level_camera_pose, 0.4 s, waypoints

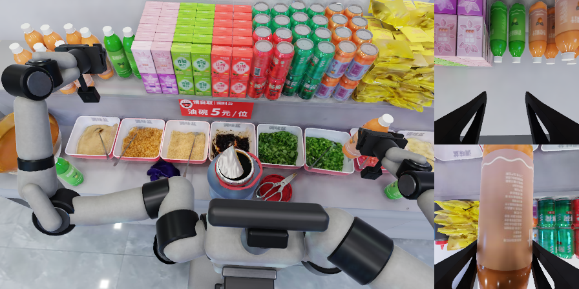R 468 659 411, 13 49 86, -99 -1 15, 61. L -335 492 562, 0 48 88, -100 1 -1, 53. Camera 1042, 0 87 49, 100 0 0
R617665353513549586401499515061 L416623391500548588400501499053

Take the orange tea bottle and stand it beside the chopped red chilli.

R649684340543550575413500550021 L387632402471550582406501466054
